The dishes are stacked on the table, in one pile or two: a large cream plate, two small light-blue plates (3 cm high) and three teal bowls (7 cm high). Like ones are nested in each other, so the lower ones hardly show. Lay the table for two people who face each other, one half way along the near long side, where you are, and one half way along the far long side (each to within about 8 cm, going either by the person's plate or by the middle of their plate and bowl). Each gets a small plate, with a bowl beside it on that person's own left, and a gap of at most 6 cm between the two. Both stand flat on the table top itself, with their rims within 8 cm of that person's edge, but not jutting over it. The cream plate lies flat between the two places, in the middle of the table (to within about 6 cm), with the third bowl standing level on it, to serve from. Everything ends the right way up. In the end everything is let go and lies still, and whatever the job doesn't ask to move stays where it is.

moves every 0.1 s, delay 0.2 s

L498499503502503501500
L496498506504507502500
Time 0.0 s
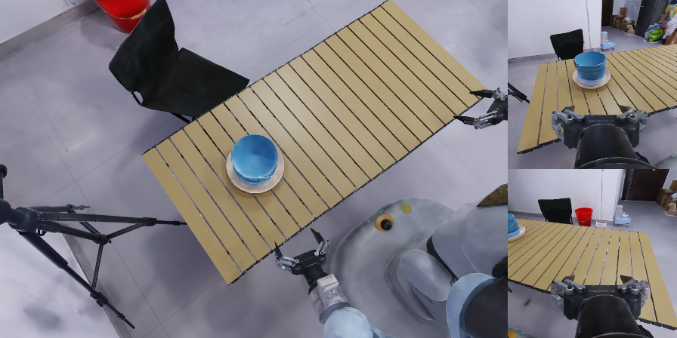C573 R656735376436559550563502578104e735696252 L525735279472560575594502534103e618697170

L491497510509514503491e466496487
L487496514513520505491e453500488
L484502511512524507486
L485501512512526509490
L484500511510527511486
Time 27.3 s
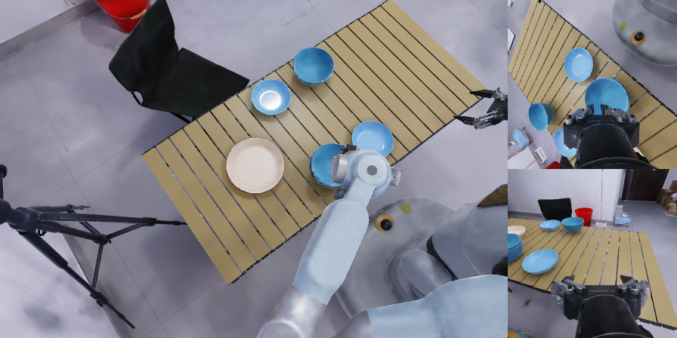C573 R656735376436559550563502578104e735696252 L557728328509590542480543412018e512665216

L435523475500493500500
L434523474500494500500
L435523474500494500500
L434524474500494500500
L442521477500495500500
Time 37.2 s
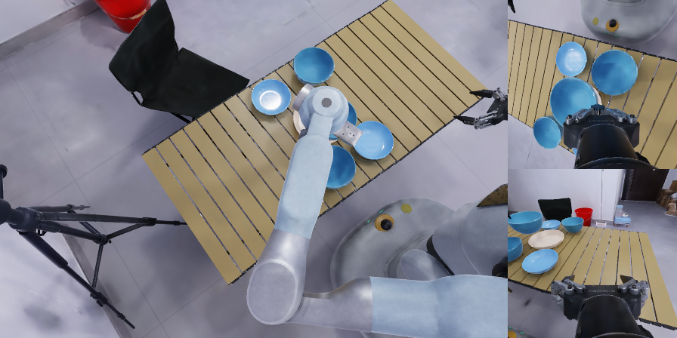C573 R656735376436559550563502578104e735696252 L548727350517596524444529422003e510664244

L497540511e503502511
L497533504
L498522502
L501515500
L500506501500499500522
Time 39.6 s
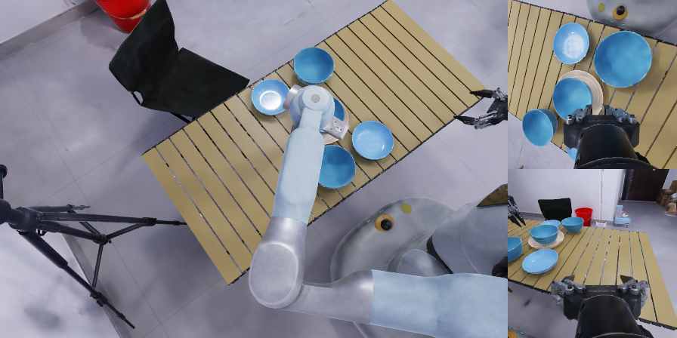C573 R656735376436559550563502578104e735696252 L542734351516595527452531418023e510662240

L491496434505487497500
L491498434505488498500
L491498435505488498500
L492498444503491498500
L493499452501493498500
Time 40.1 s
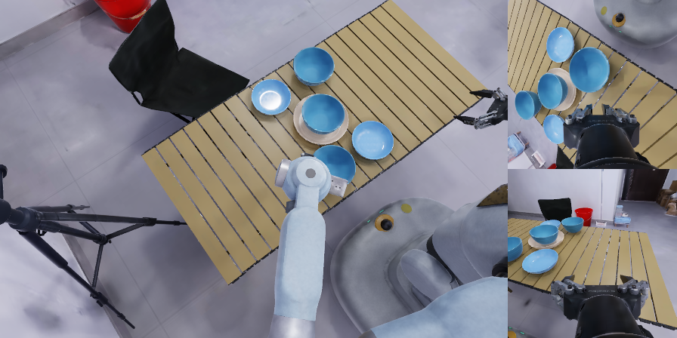C573 R656735376436559550563502578104e735696252 L534731321511591539473541413023e514654204

L497500468501496499500
L499501479
L501501491
L500501497
hold
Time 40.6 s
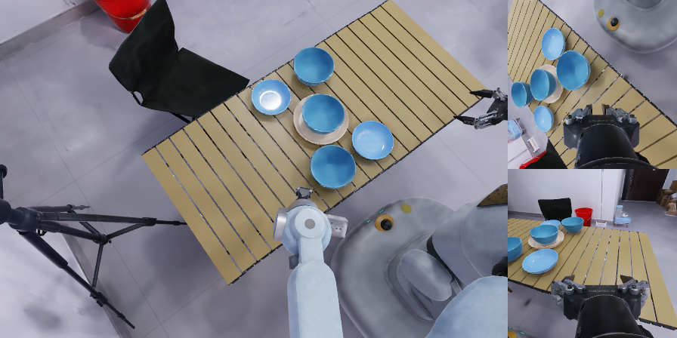C573 R656735376436559550563502578104e735696252 L531731303509590543481544412023e525644183

hold
hold
hold
hold
hold
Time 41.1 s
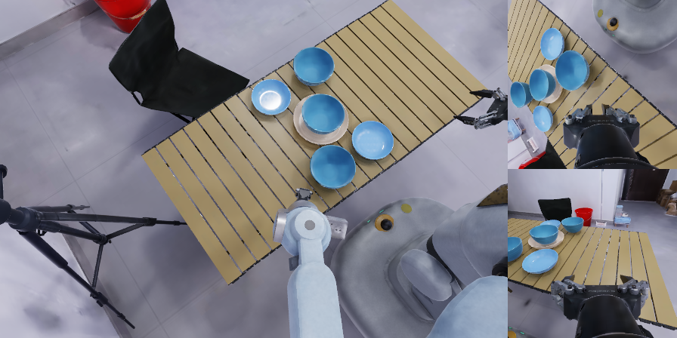C573 R656735376436559550563502578104e735696252 L531731303509590542481543412023e525644182

hold
hold
hold
hold
hold
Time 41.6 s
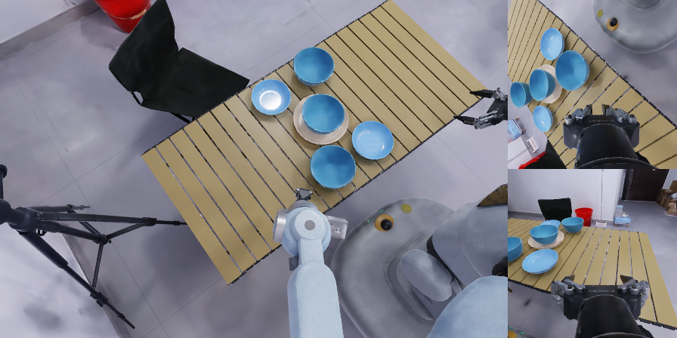C573 R656735376436559550563502578104e735696252 L531731303509590542481543412023e525644182

hold
hold
hold
hold
hold
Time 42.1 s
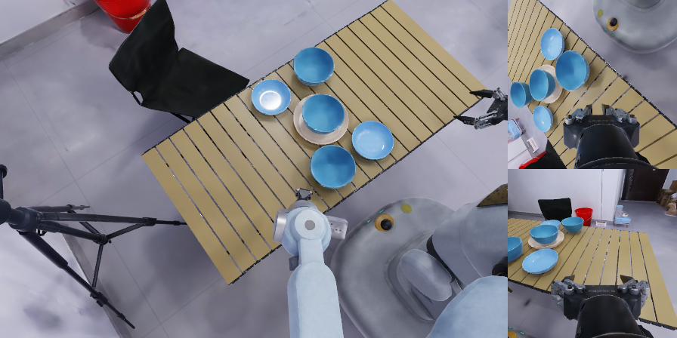C573 R656735376436559550563502578104e735696252 L531731303509590542481543412023e525644182

done
